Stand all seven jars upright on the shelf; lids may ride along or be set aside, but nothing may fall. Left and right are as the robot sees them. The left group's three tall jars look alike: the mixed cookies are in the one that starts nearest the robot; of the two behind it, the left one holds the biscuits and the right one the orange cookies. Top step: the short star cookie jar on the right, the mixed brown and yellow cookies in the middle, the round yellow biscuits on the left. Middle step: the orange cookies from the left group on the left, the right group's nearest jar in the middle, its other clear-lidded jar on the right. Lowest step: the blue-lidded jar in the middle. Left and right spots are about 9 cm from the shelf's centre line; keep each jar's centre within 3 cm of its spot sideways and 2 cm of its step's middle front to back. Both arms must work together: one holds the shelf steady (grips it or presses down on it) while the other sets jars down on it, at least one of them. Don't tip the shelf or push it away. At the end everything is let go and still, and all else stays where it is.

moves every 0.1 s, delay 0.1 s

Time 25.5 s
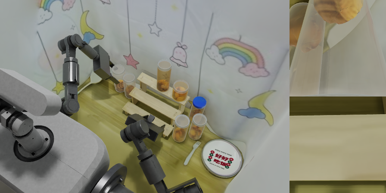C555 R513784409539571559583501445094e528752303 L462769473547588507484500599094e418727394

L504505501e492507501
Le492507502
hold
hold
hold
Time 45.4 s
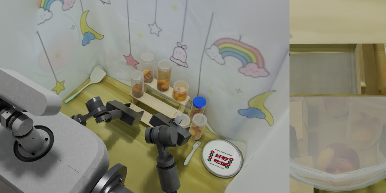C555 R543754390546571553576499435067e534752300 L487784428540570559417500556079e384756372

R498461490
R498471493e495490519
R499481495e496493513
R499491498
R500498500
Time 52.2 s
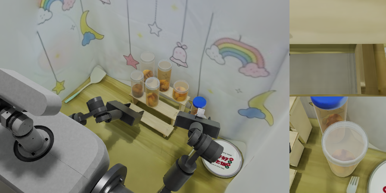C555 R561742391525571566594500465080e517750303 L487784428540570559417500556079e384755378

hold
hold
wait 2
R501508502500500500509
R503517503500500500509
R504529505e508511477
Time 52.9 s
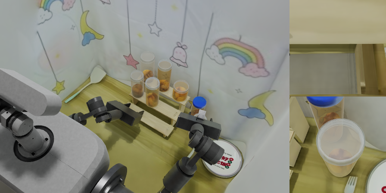C555 R562745391525570567594501465089e517751300 L487784428540570559417500556079e384755378

R505537508e509512472
R506539508
R504537509
R503530507
R502523505e505504490
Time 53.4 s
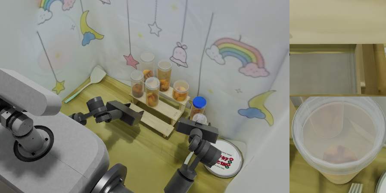C555 R564765396525571566594501465089e517756289 L487784428540570559417500556079e384755378

R502516504e507503493
R502512503
R501507502
hold
hold
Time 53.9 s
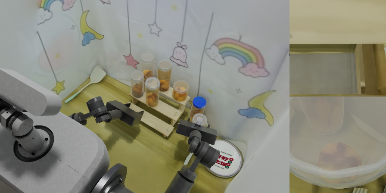C555 R565769398525571566594500465089e518757286 L487784428540570559417500556079e384755378

hold
R500500500499500500465 L500501500
R500500500500500500465
R500500500500500500484 L500501500
R500500500500500500489 L499501500
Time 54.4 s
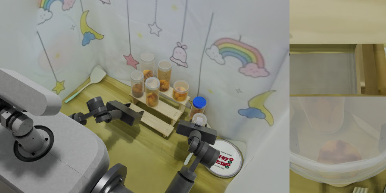C555 R565769398524571566594500465065e518756287 L487784428540570559417500556079e384755378

R497490501500500500489 L499501499
R494482501500500500489
R490466504
R486454505e509490531
R486454505e512488532 Le499499507
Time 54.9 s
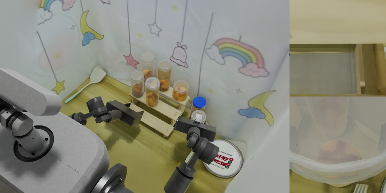C555 R560756398524571566594501465065e519754294 L487784428540570559417500556079e384755379

R488459504 Le499499507
R491471503
R494481503
R497490502e511496507
R499497501e511499502
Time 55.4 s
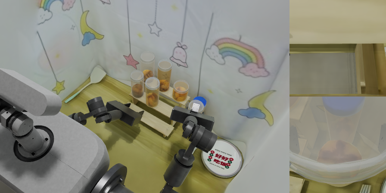C555 R555743400524571566594501465065e521750305 L487784428540570560417500556079e384755380

hold
hold
hold
R492495502 L500501500
R483491504
R466491511500505500490 L500501499
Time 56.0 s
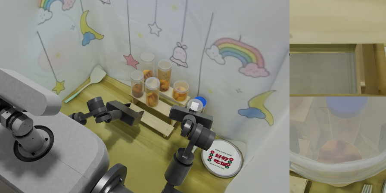C555 R553741400525571566594500465065e520748307 L487784428540570560417500556079e383755380

R453492517500510500490e476490518
R451495526500510500490e481488521 L499501500
R457499533500510499490
R469503531500505499490
R480507526e509492514
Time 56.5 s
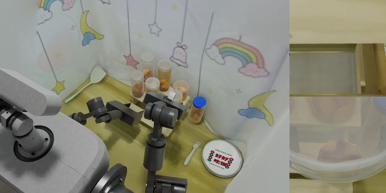C555 R530740414535571561586500450065e511744315 L487784428540570560417500556079e383755380

R492511514e523499507
R500513504
R501511501 Le499499506
R500508500e516501500 Le499499506
R500504500e516500502
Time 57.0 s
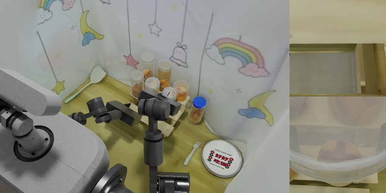C555 R528745418535571561586500449065e515743317 L487784428540569560417500556079e383755381

hold
hold
hold
R500500500500501500514
R500500500500501500514
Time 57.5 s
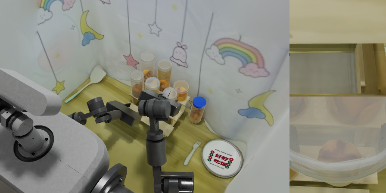C555 R529745418536571561586500449074e518743317 L487784428540569560417500556079e383755381

R500500500500500500505
hold
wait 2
R496493493
R493486487
R492469481e509489515 L498495497
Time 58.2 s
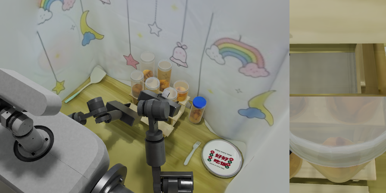C555 R528743415536571560586500448078e518741320 L487784428540569560417500556079e383755380

R492453476e513481526 L497489495
R498445477 L487488479
R502442479 L478489463
R508441481 L472493454
R513441482e521454539 L468495450
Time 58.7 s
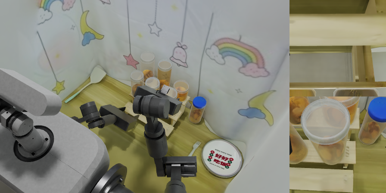C555 R528712401536572560586500449078e524726334 L476779412539570560417500556079e377758372

R521447485e527455533 L470497453e477508460
R529453489501499500500 L473497459e479506461
R534473495501496501500 L481497470
R536490500500494500500 L488498481
R538514506500492500500 L494499491
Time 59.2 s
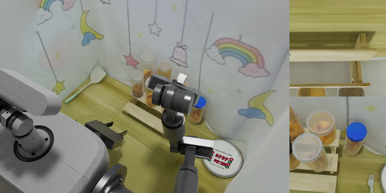C555 R542696398532571562589500454078e535716341 L466777395539570560417499556079e370760359

R538533512500489500500e517538468 L499500498
R533548513499490501500e511546460
R528554515500492501500
R522557516500496500500
R519558515
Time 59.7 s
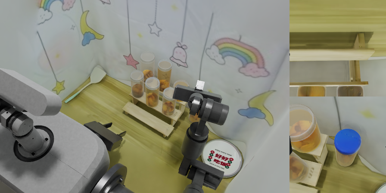C555 R559719406522570567595500468078e542733325 L466777395539570559417500556079e369761358

R514553513
R510547511
R506532508
R504521505
R502510502
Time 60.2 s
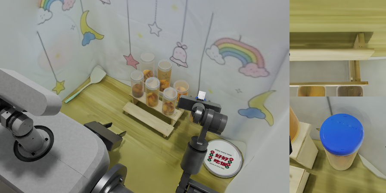C555 R564740412522571567595501468078e540744311 L466777395539570559417500555079e369761358

hold
hold
hold
R501509502
R502518504
R504529505
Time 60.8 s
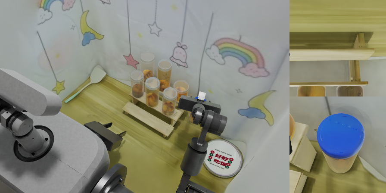C555 R564746414522571567595501468078e539747307 L466777395539570559417500555079e369761358

R505537507
R504539509
R504538509
R503530507
R502523506
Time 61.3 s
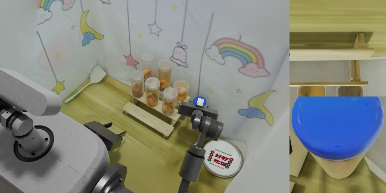C555 R566763418522571567595501468078e537750301 L466777395539570559417500555079e369761358

R502516505
R502513503
R501507501
hold
hold
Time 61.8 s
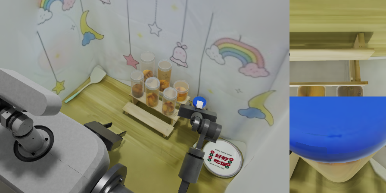C555 R567769419522571567595501468078e536751299 L466777395539570559417500555079e369761358

hold
R499500501500500500476
R498500501500500500476
R499500500500500500491
R500500500500500500491
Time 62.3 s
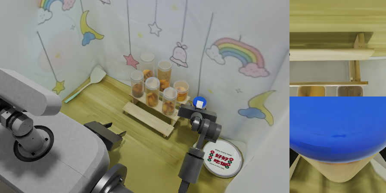C555 R567768419522571567595500468064e537751300 L466777395539570559417500555079e369761358

R499492497500500500491
R499485494
R499473490
R498462486
R498462486
R498467488
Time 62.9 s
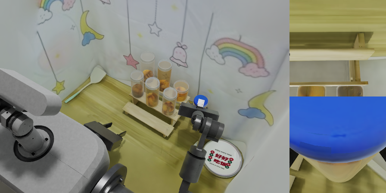C555 R566755413522571566595500468064e538750302 L466777395539570559417500555079e369761358

R499476491
R500484494
R500493498
hold
hold
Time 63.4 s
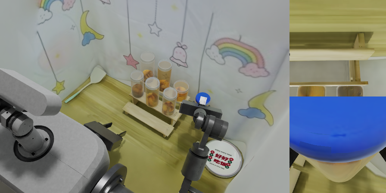C555 R566747410522571567595500468064e539748305 L466777395539570559417500555079e369761358

hold
R492495494
R485492488
R471487479
R459483472500499500490
R450486473
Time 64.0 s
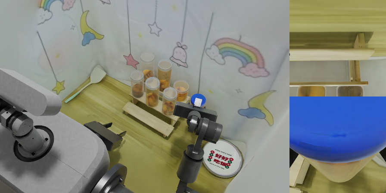C555 R554741402522571567595500469064e534749305 L466777395539570559417500555079e369761358

R445489475500498500490
R441496483
R440502491500498501490
R440510504
R443517515e477502497
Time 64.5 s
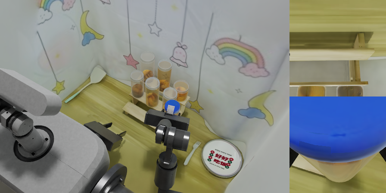C555 R523740395520571568596500472064e519750304 L466777395539570559417500555079e369761358

R450523526e487500500
R458527535500498499490
R471526532
R480524528
R490519516e510499505
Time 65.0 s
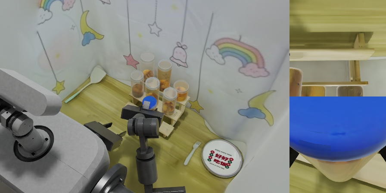C555 R504754410519571568596500473064e512751304 L466777395539570559417500555079e369761358

R496515505e517501502
R501510501
R501508500
R500504500
Re506499503
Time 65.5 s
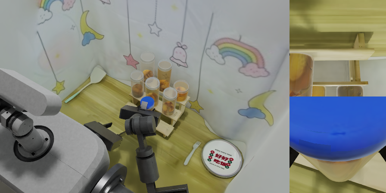C555 R502758412519571568596500473064e515751304 L466777395539570559417500555079e369761358

Re506499504
hold
hold
hold
R501500500499500500516
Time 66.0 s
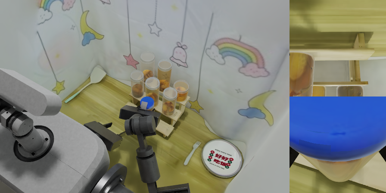C555 R502758412519571568596501473064e516751304 L466777395539570559417500555079e369761358

R500500500500500500516
R500500500500500500505
hold
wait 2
R497494491
R495488482
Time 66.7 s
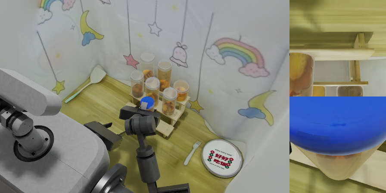C555 R502758410519571568596500473079e516751304 L466777395539570559417500555079e369761358

R492485470
R488485459e499505490
R490489468e503503494
R495493480
R498497490
